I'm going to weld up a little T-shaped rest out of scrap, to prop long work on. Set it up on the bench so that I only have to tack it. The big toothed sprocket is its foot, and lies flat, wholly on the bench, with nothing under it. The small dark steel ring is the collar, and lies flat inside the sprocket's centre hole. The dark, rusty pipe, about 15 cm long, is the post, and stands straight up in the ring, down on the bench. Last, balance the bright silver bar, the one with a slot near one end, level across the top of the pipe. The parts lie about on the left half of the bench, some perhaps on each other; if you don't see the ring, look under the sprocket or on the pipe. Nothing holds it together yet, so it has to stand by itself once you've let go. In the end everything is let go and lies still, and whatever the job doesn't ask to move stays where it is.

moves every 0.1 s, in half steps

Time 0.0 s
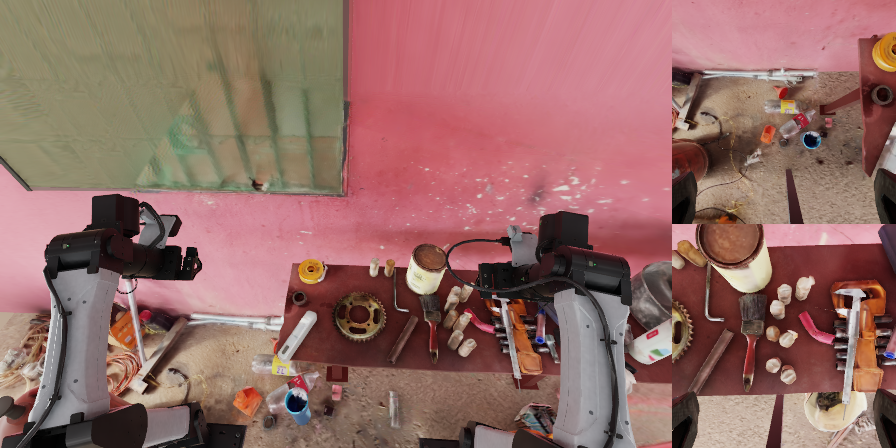C546 R590635342503588547600500493099 L415631352503585552600499496098

R493508498502502499500 L510508503
R484514498 L517518506
R471528496509508501495 L537536514497502499500
R460532496513514501495 L550546517496500500500
R469524491511516502500 L539534513
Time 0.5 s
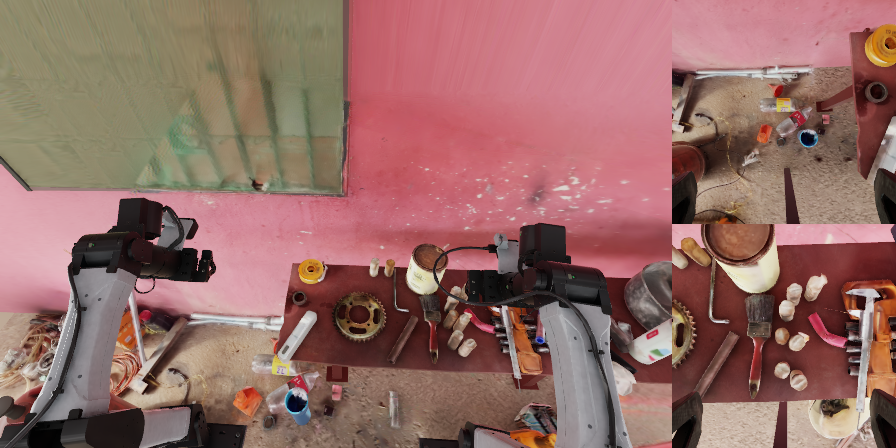C546 R585642343503587550600501493094 L421637355505587550600499492098

R473524491510520505494 L537538514495494498492
R473530497512520504494 L540546521495492498492
R466536496512520504500 L551560526493494498500
R474526495510520503500 L538552520491494499500
R476526494510522503493 L538554520491492499495
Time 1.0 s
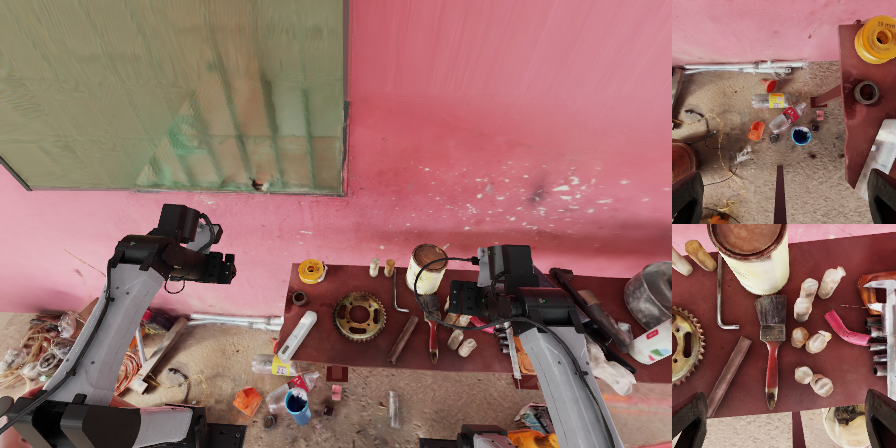C546 R578650343506584554599503485087 L431647359505588547600498492090

R473530497512524504493 L545554523493494498495
R468538495514524503500 L554562524493494498500
R480526497512522504500 L539550517491494499500
R481526496512524504494 L538550515494494500500
R477528500514524503494 L545550521496494500500
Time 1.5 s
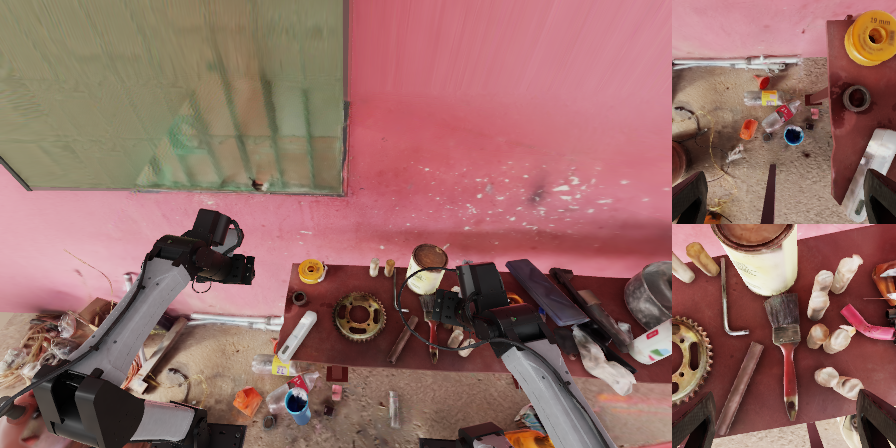C546 R571658343509581558597505478079 L440656364506590544600497492087

R470536499514524503500 L556562523491496499500
R484524498511524502500 L538552515491494499500
R485524499513524501494 L538552515494494500492
R480530503516524502494 L544550520496494500492
R470542501514524503500 L556562523492496501500
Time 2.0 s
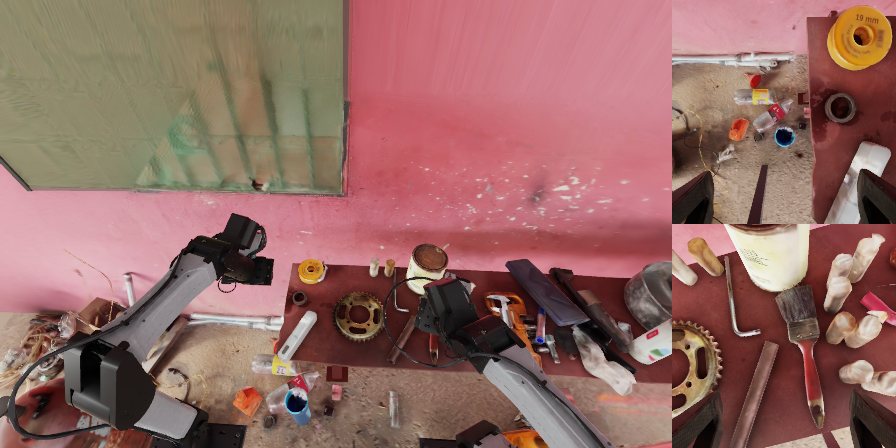C546 R563667342513577562595508470072 L451666368507591541600496493080

R485530499511524502500 L540554515492496501500
R484528502511524502494 L541548518494496500495
R478530504516524502494 L549542526497496499495
R469540503516524502500 L562550532
R484528502513522499500 L547534527
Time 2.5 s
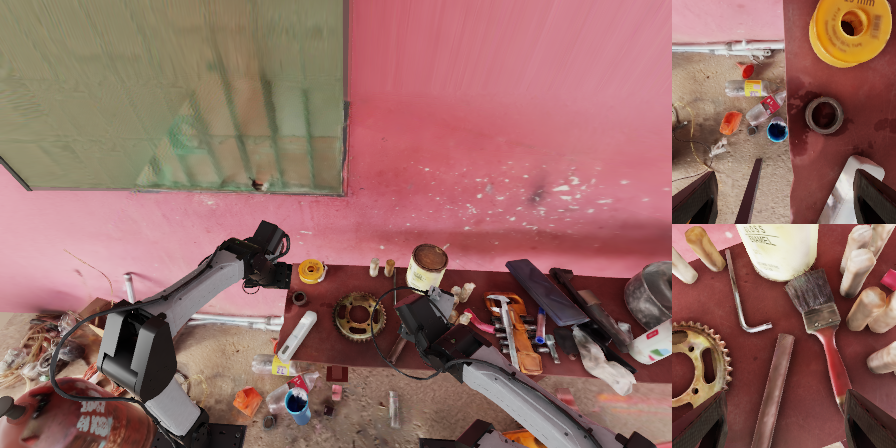C546 R556676342518575564592510462067 L461679372506594535600496493075

R485526501513524501493 L546526530501496497495
R478526504518524502493 L553524538502496495495
R471538503518524502500 L564538540
R484526502516520502500 L549530528
R480526503519522504494 L543530524499496498500
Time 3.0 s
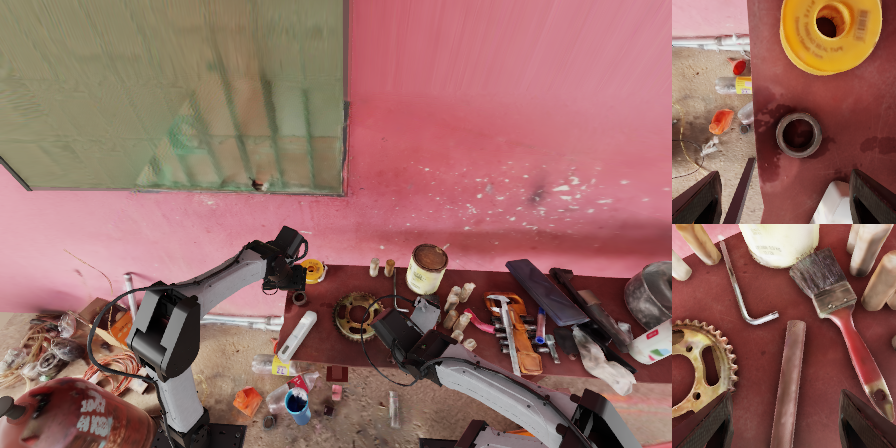C546 R550684342524571566588513455059 L469688376507594532600495493071

R474528504519522504494 L541524529500496496500
R470536501518522502500 L544528530
R485522501516520502500 L533522519
R489512504517518504500 L523510515
R488510507517516504500 L518502514
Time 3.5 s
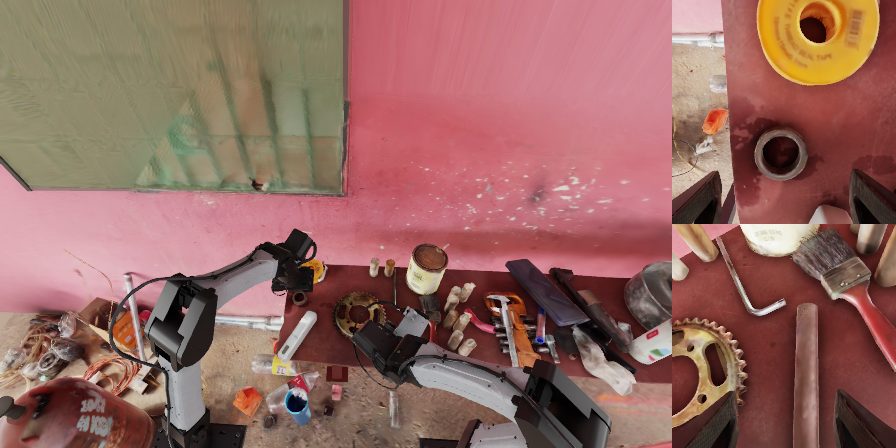C546 R545691342530567568584516448055 L474693378507595531600495494071

R485514506514512503500 L514502514
R487510505514510503500 L512508508
R490504506511510502500 L511510506
R491504505511508500500 L508512503
R491504505511506502500 L507514502
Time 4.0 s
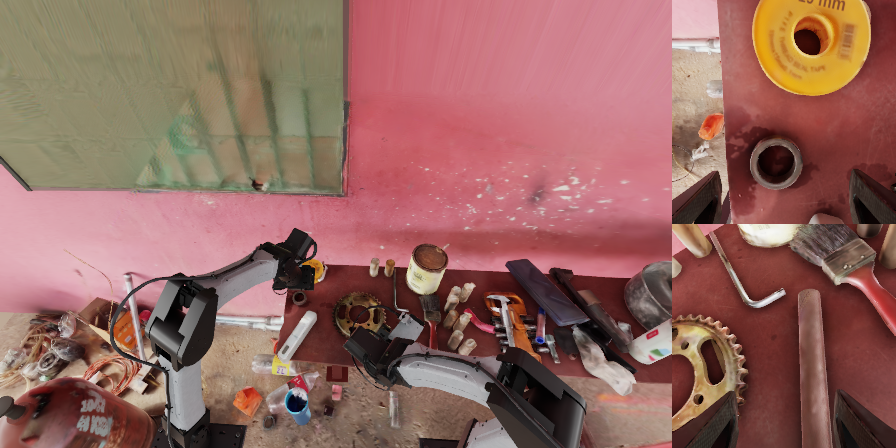C546 R543695342532566568581518444055 L474693380508594533600493494071

R492502507511504502500 L506512500
R496502506509504501500 L506512500
R501504502506504498500 L506512498
R501500502506502498500 L506512500
R501496502506502498500 L506510498
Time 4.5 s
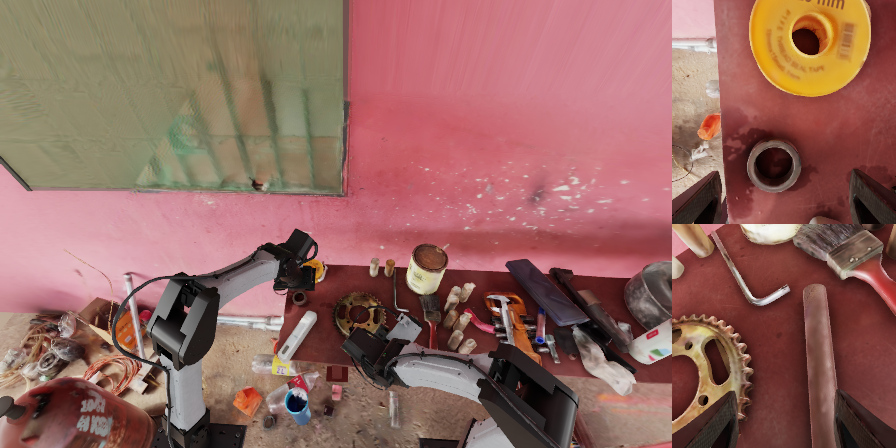C546 R542696343532565569580521443055 L475694380508594533600493494071

R501494502506502498500 L504506499
R501494502506502498500
R501494502506502498500
R501494502506500498500
R501496502
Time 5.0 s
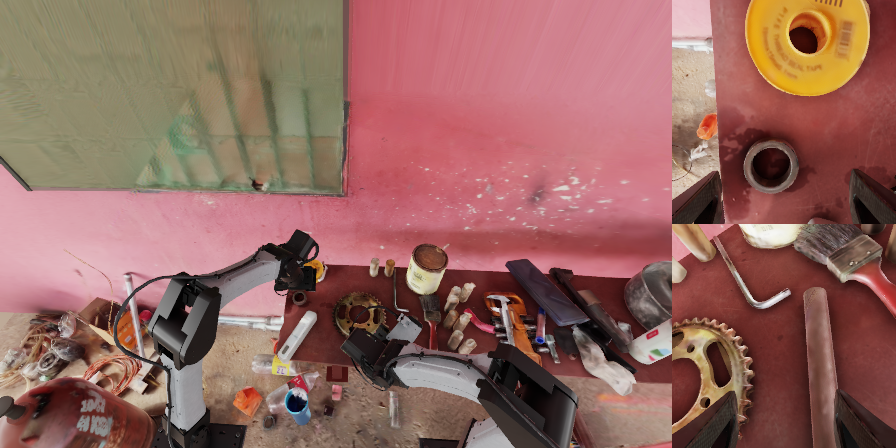C546 R543696343533564570580521443055 L475694379508594533600493495071

hold
hold
hold
hold
R499508498497500497500 L496510500496500501500
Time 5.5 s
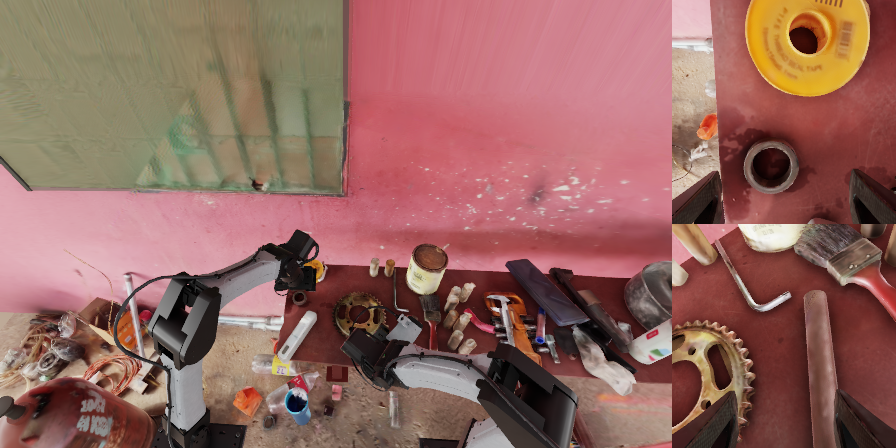C546 R543696343533563571580521444055 L475695380508594533600493495071

R500516496495500493500 L493518498493498503500
R504538494488500485500 L490538495488498507500
R509552490484502480500 L487550494484498508500
R511552489484502480500 L488550496486498508500
R510544492487502483500 L490542497490498506500
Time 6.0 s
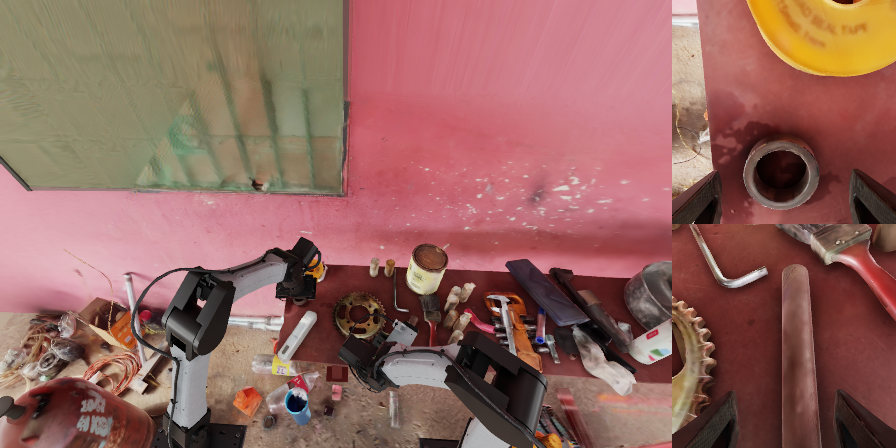C546 R545705341541564565582506442055 L474705377502597523600499495071

R505530496492500490500 L496526501493500503500
R503524497493500492500 L496518501
R502512499496500495476 L498508505498500501480
R500506500497500497476 L498498507500500500480
R496500501500500500488 L498496505500498500491
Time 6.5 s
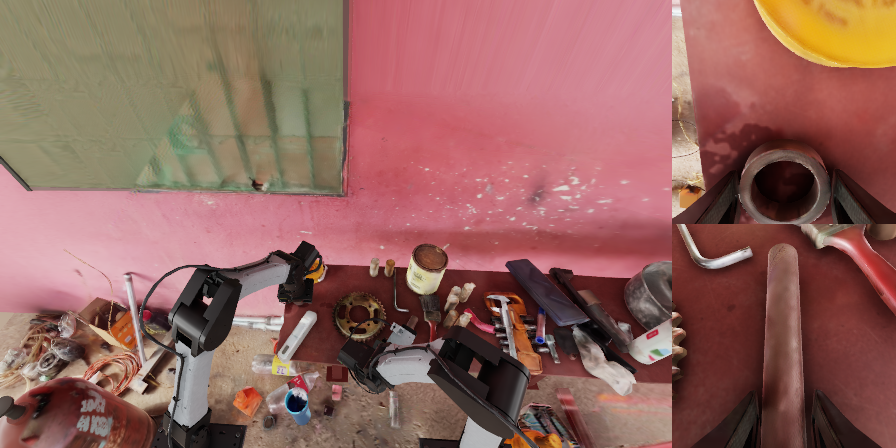C546 R547709339544565562582499442031 L474709376501598521600500495052

L496496506
L496496506
L496496506
R499500503500500500479 L497496508500500500478
R497498503500500500479 L498496505500500500478
R497498503500500500489 L500498504500500500486
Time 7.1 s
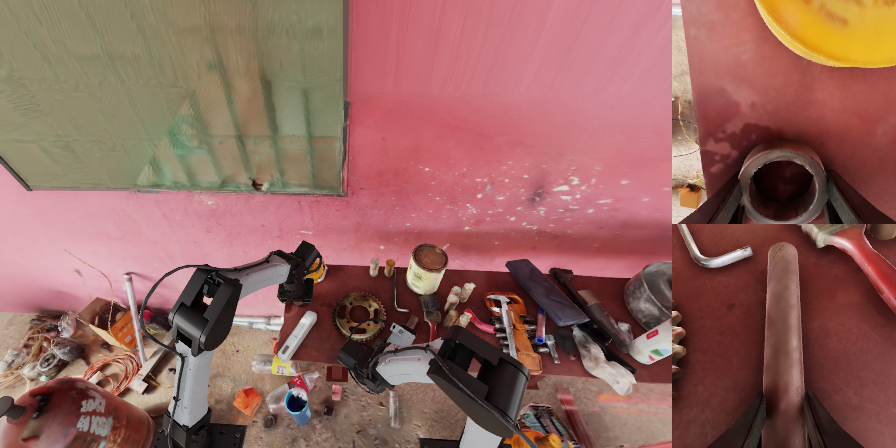C546 R547709339544565562582499442022 L474709376501598520600500495044

R497498503500500500489 L500496506502500499486
R497498503501500502489 L500498504502500499486
R493482509507502506490 L500498504
R492466512512502508490 L500498504
R484438519517504521490 L501480508505500496490
R479414523520504531490 L504464511510500494490
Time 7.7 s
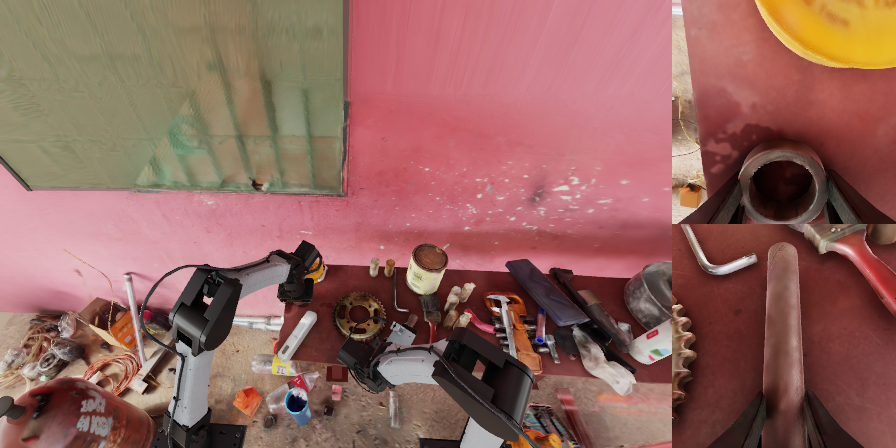C546 R545706340542564564582504442022 L473709376501598520600500495044

R482408520511510541490 L516436515515502490490
R488418509496512545490 L532408516523506487490
R494442500486512542490 L559410503521516488490
R490456497483510541490 L581422493517522489490
R487466494481508535490 L596446476510530494490
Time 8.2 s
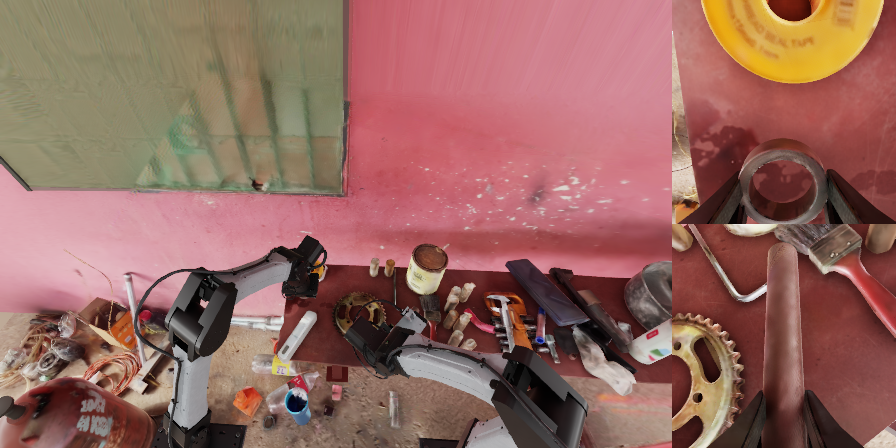C546 R544693341532575558576517437022 L480702377505596526599498490044

R488468492481508535490 L597462467505532496490
R487466494481508535490 L596468470503530497490
R489464494481508535490 L594480471501530497490
R489464494483508534490 L593490464499532498490
R488464492483508534490 L593492462497532499490
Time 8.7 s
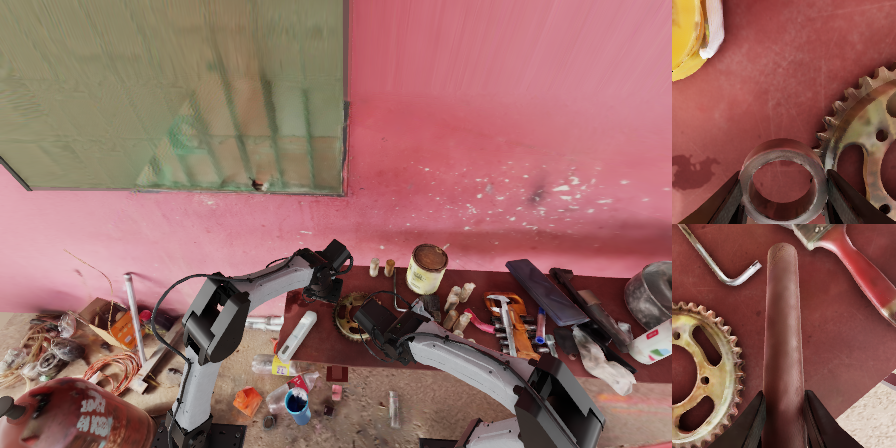C546 R545690339523587544569517430022 L498698371510596526596498471044

R488464492481506535490 L595488462497532499490
R486462492481506535490 L597486463499534496490
R486462492483506534490 L595486462499532496490
R486464492485504534490 L584488463497530497490
R487468494489502528490 L566490470497524497490
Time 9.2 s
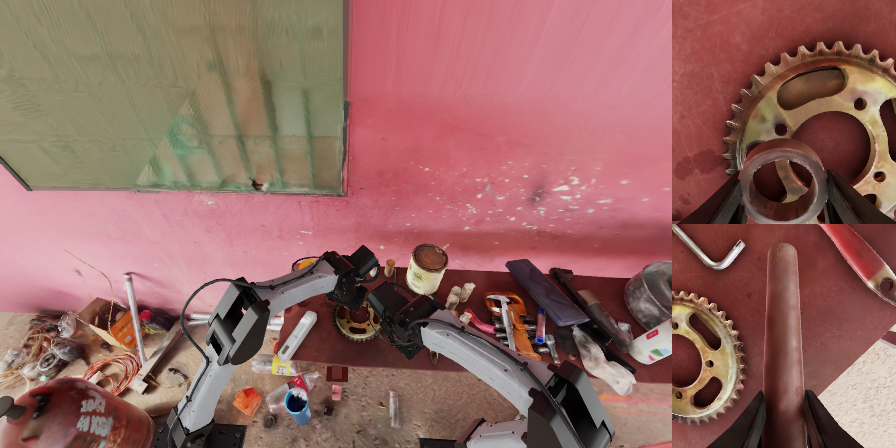C546 R545686337512594531561517423022 L514697366513596523589499454044

R488470492487500528490 L551502476499518496490
R488470492485500527490 L540510481499516496490
R489468494487500527490 L537516479497514497490
R487470494488500526490 L538512481499514496490
R488476496493498520490 L532504483499510496490
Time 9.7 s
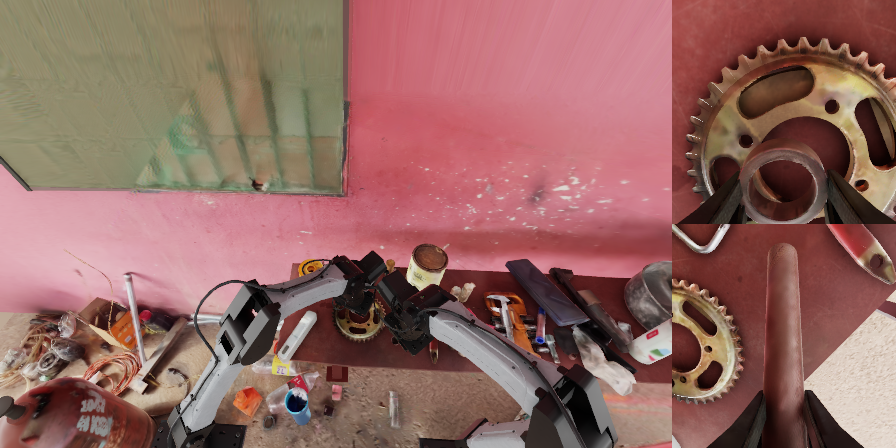C546 R545683335503598520557515419022 L519701364512597521586500449044

R489476494491500521490 L527500487500508494490
R491476493487500522490 L522502490500506494490
R493476492483502524490 L517508489498506494490
R489480494485500523490 L513512484497506497490
R486484492487500522490 L511514483497506499490
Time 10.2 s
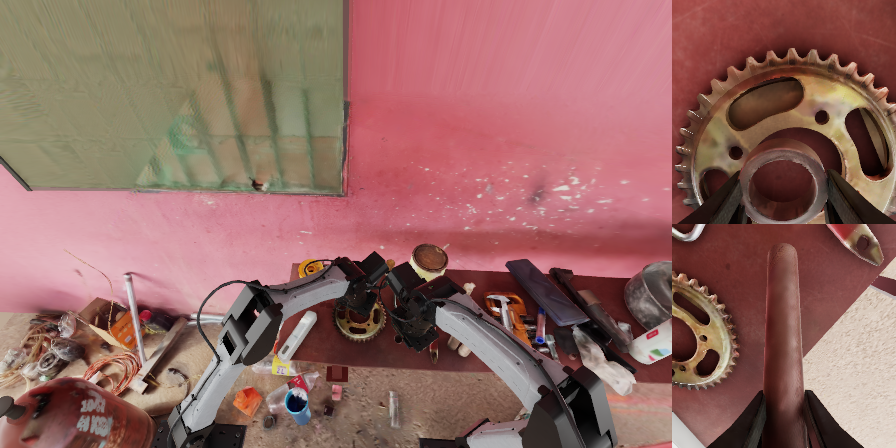C546 R545681334495599511554512416022 L521701365514596523586500448044

R488484492486500520490 L508512482496506500490
R490484495491498516490 L507510480496506500490
R487486501497498514490 L507510480496506500490
R487488501499498513490 L507508480496506500490
R489488500500498511490 L507508480496506500490
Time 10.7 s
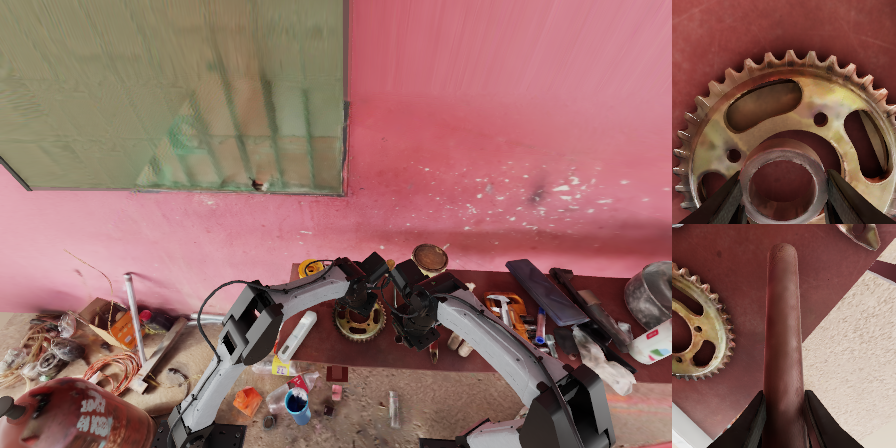C546 R545681333491599506553510416022 L521701365514596523585500448044

R492488501499498509490 L505508481496506500490
R492488501499498509490 L503506486
R494490502501498508490 L502504493
R496494500
R497496499
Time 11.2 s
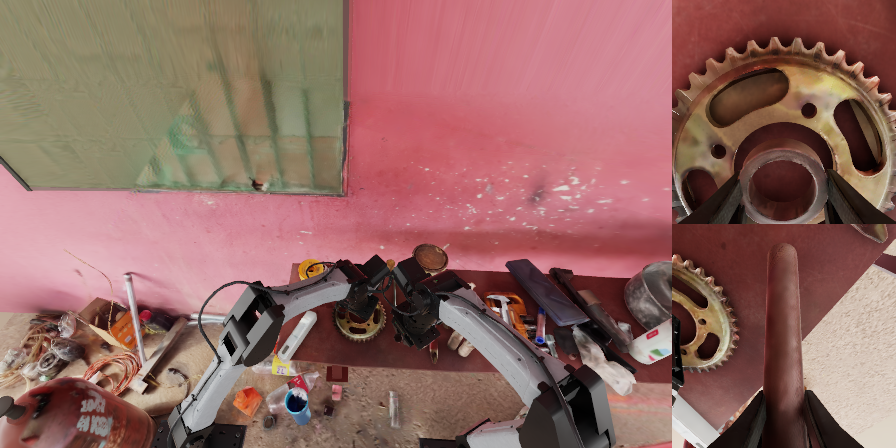C546 R544680333487599506553512416022 L522703363515597521584499446044

R499496498
hold
hold
hold
hold
hold
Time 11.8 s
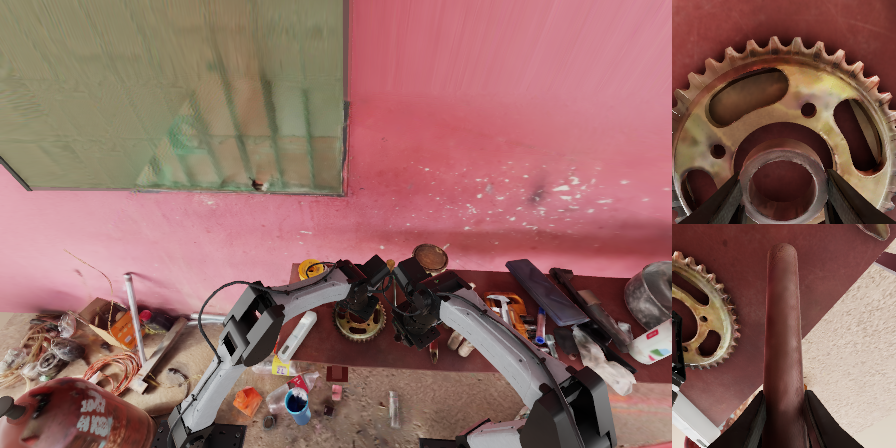C546 R544679333487599506553512416022 L522703363515597520584499446044

hold
hold
hold
L499506496
L497516493499500503490
L495520491496500506490
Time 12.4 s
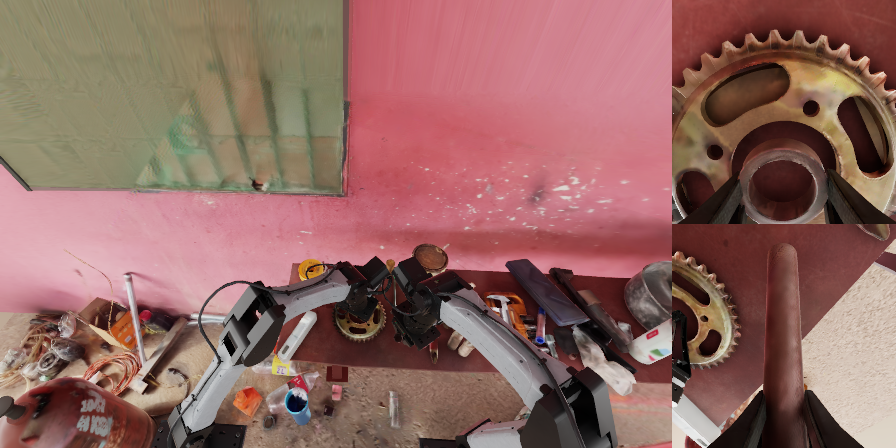C546 R544679333487599506553513416022 L521704362514597520584499446044

L498518494
L498522494495500504490
L498518494
L498518494
L497518497497498503490
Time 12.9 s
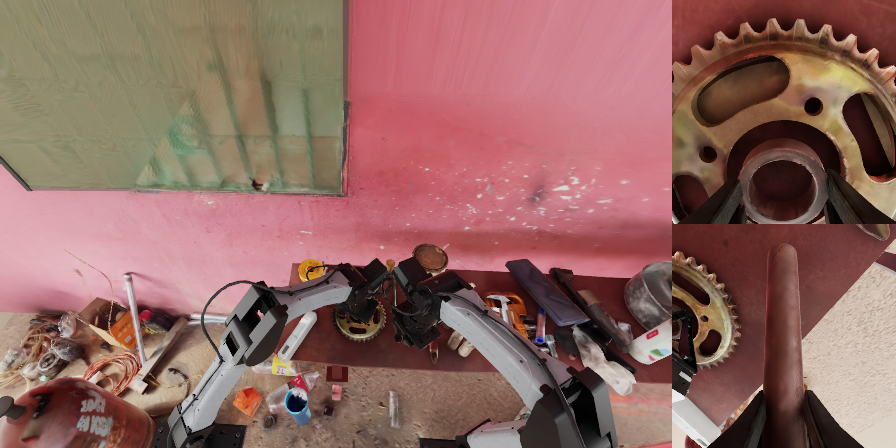C546 R544679333487599506553513416022 L521706362513597519584499445044

L496522495496498506490
L496522495496498506490
L499516496
L501506497
hold
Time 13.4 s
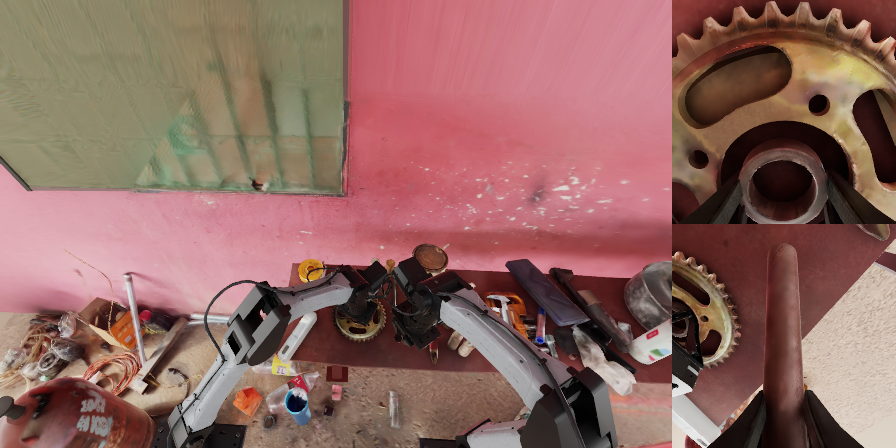C546 R544679333487599506553513416022 L520709361511598518584500445044

hold
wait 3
L503502501
hold
hold
hold
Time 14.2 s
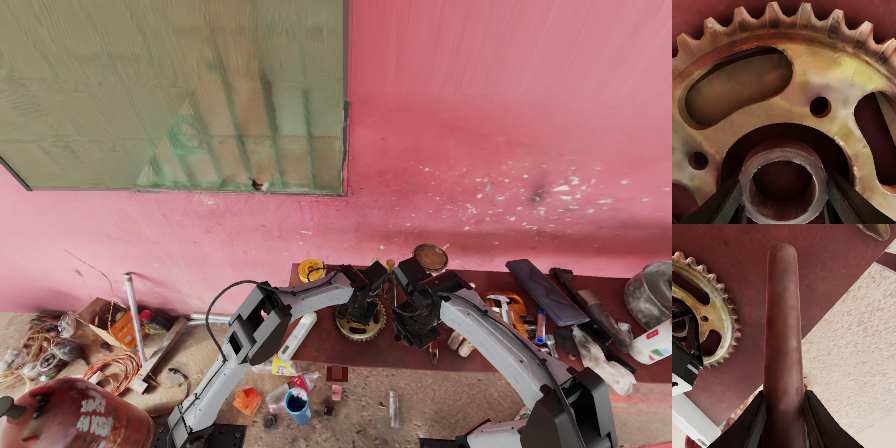C546 R544679333487599506553513416022 L521709361511598517584500446044

hold
L501502497500500500514
hold
hold
L496506495498502501496
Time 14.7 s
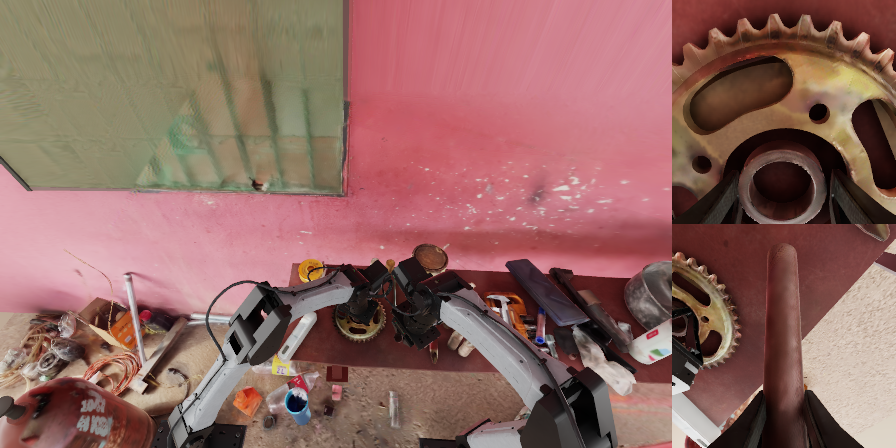C546 R544679333487599506553513416022 L521708362511598518584500446050

L496506495
L496506495
L496504495
L497504497
L499502496
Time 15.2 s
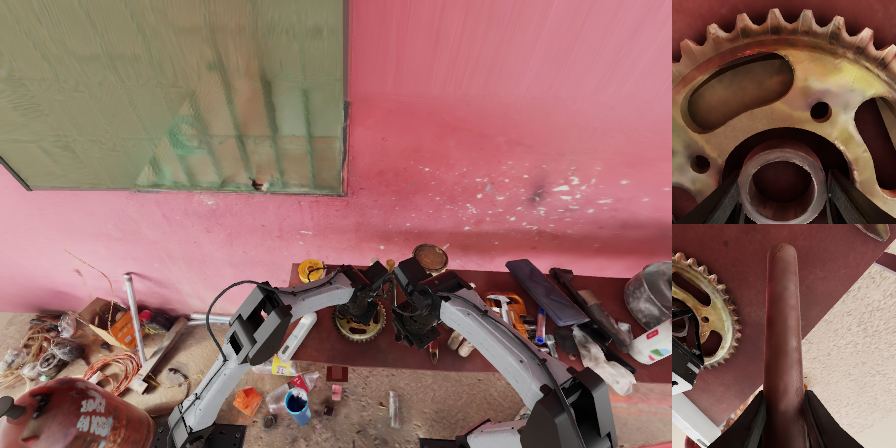C546 R544679333487599506553513416022 L521709362511598518584501446047

L499484498501500497500
L500466500504500494500
R493502505496502501490 L497438503508500488500
R489502511491502505490 L494412507513500484500
R471494530487506516490 L475402507520498479500
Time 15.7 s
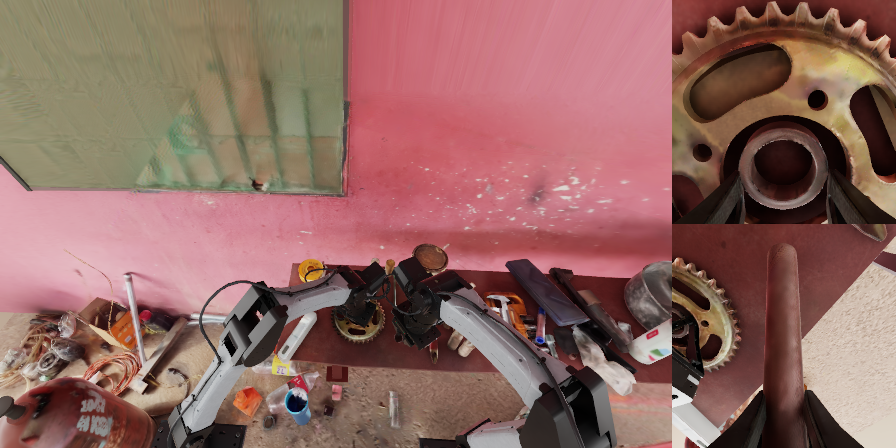C546 R544679333487599505552511415022 L519707360513597519584499446047

R452486548482508526490 L460402513527496477500
R433478560479508536490 L442412510530494478504
R426476563477510541490 L433426509530494482500
R439482543481508535490 L444442517524492489500
R437482543480508538490 L440446517526492490500
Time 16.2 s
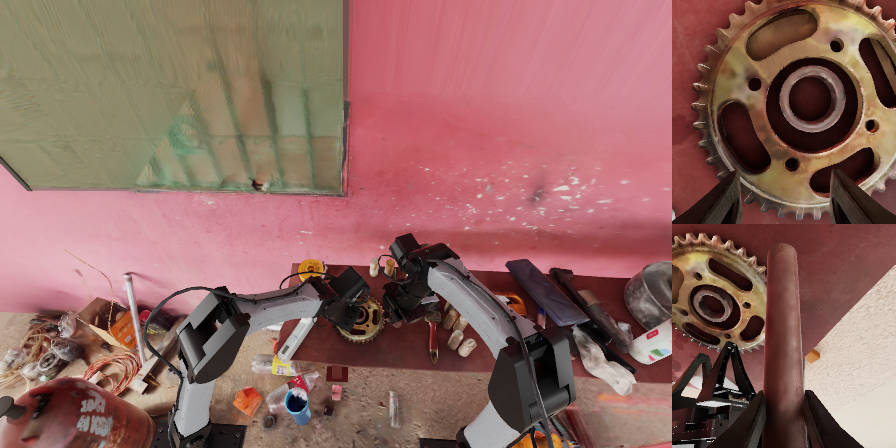C546 R536677344471596495545509411022 L510700355524593529584495446050

R431478550479510540490 L434446512531492486500
R443484546483508534490 L443446513526492490500
R440486544481508535490 L441438514527492487506
R437482548478510538490 L434442512532492483506
R444484545481508535490 L435448510527492487500
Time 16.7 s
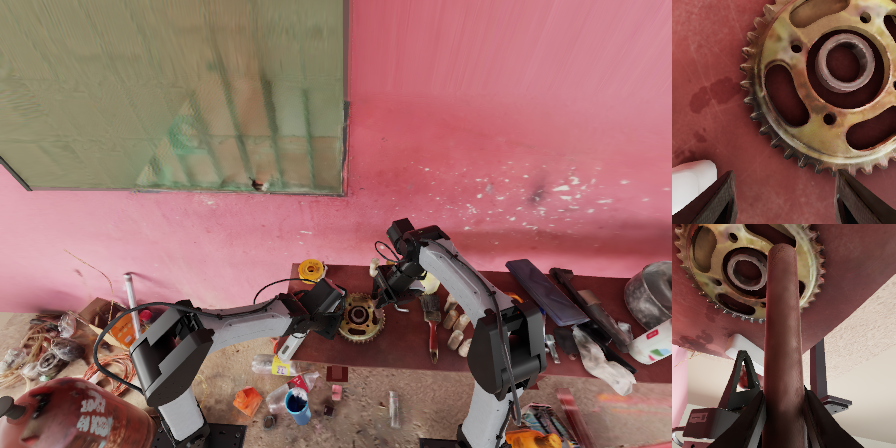C546 R528674353456589490539509408022 L499698352530587539584495447055

R446494542479508534490 L433446509528492489500
R445496540479508534490 L435448510529492487500
R444498543481508535490 L429450506530492489500
R458508529485506527490 L439454508528492489506
R469514518489506521490 L450460510526494490506
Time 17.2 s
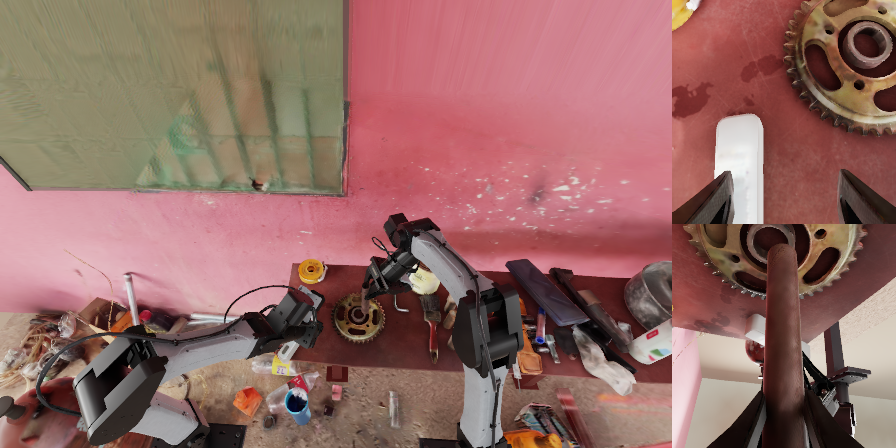C546 R521675360443580484533505406022 L486694348536579550585495448059

R476516516493504516490 L456466513522494491500
R482520509492502512490 L462468512519494493500
R484526502491502510490 L469466514519494493500
R485528501491502510490 L479466517517494494500
R487528499490502508490 L486472518515494494500
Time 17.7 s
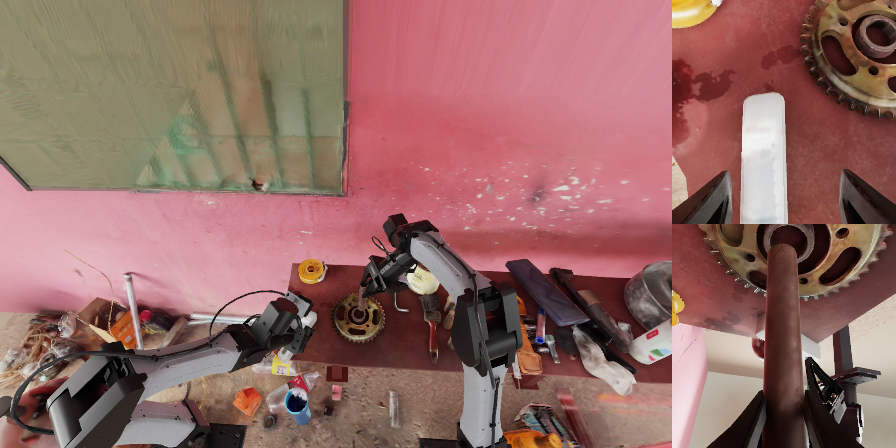C546 R520677363440579486532507405022 L480694346538575554585495448061

R489524498490500508490 L491478521513494495500
R489524500492500507490 L491484521511494496500
R489526500492500507490 L491486521511494496500
R489524498490500508490 L491484521509494496500
R488520496490500508490 L490482519508494499500
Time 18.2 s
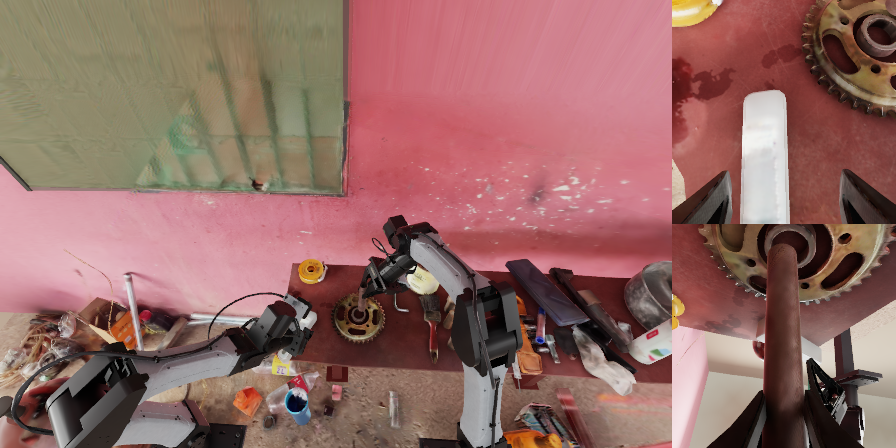C546 R520678363440579487531508405022 L480695346539573556585495448061

R489518498490500508490 L493478520508496499500
R489518498490500508490 L493478520508496499500
R489516498490500508490 L493478520507494497500
R490514497491500505490 L493478520507494497500
R492508497495500504490 L496478517507496497500
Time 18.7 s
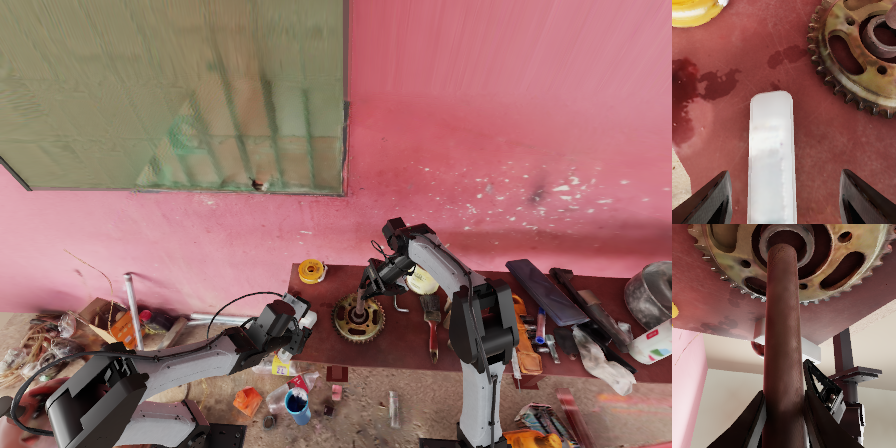C546 R519681363438577484531505405022 L479695346538573556585495448061

R495502498 L499478515507496497500
L502480512507498497500
L502484510506498498500
L503486507
L505490507
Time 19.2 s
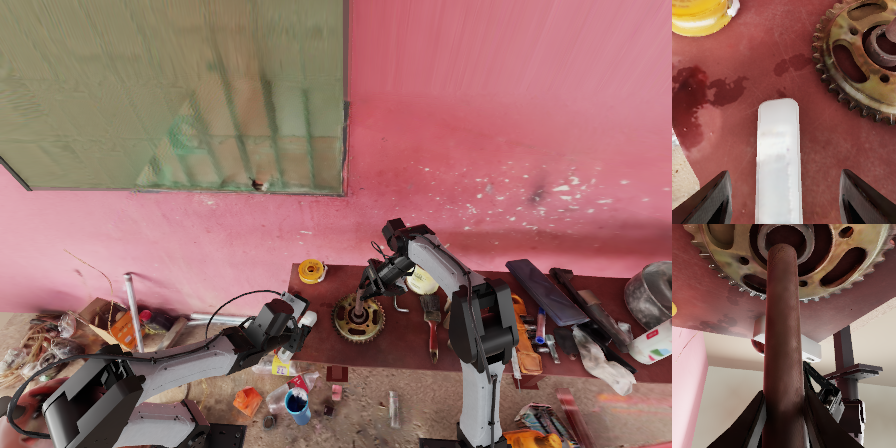C546 R519681363437576483531505405022 L478694347538572558586496449061

L504492505
L504492505
L503494503
L503496503
hold
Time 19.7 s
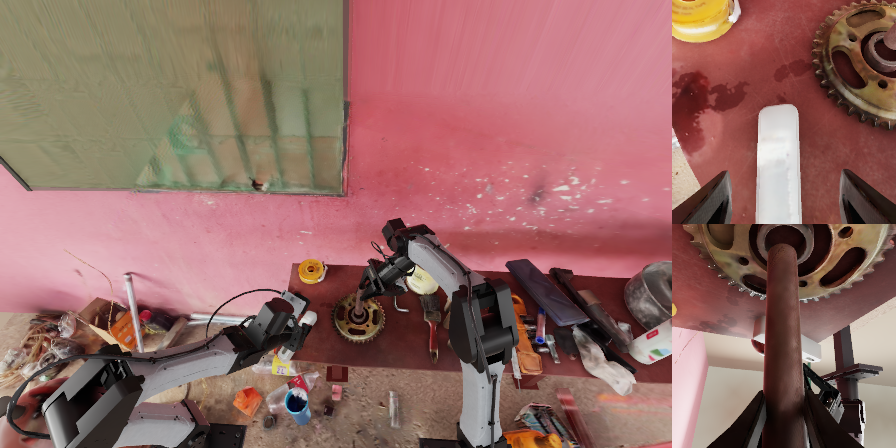C546 R519681363437576483531505405022 L479693348538571559586496449061

hold
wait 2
R501508502497500499490 L501510497498500501500
R501516504 L500520496495502504500
R501524504493500498490 L496540491490502508500
R501528502492500497490 L495554487485502512500
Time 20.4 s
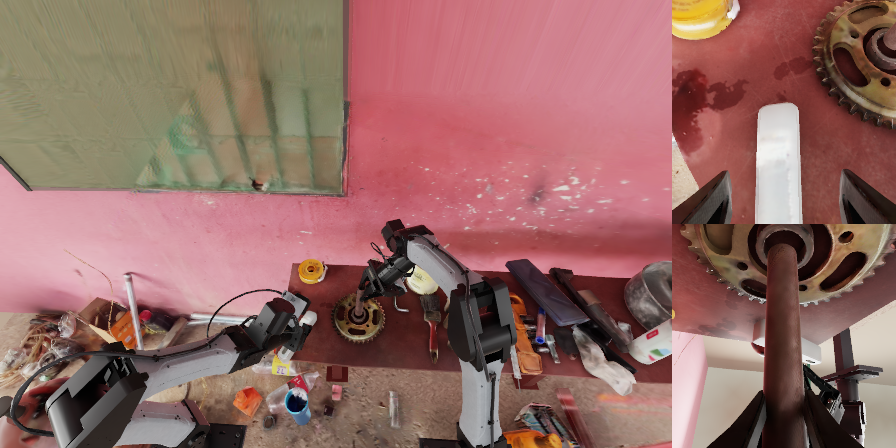C546 R519683363438576482531503405022 L479695348537573558586497449061

R500526500492500497490 L494556485485502512500
R500516500 L495540487490502508500
R501512502 L496534489490502508500
R503510501497500499490 L495534487490502508500
R502512499 L495538487490502508500
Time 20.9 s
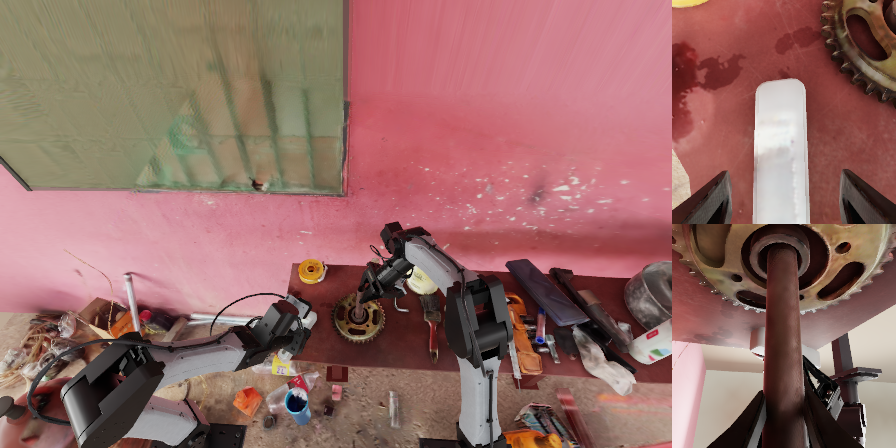C546 R519685363438576480531501405022 L478701347533577554586498449061

R500512500495500498490 L495536487490502508500
R500512500 L495532487492502507500
R501510502 L495530487492502507500
R501504502 L495530487492502507500
L495530487492502507500
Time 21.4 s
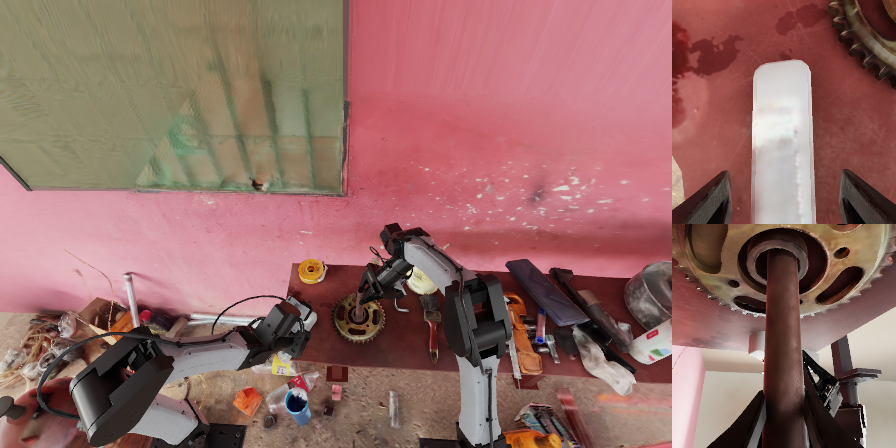C546 R519686363439576480531499405022 L477704347531580552586499449061

L496524489493500505477
R501502502 L496520489495500504477
R501502502 L496518491495502504489
R500502504 L496516491495502504500
L496518491495502504500
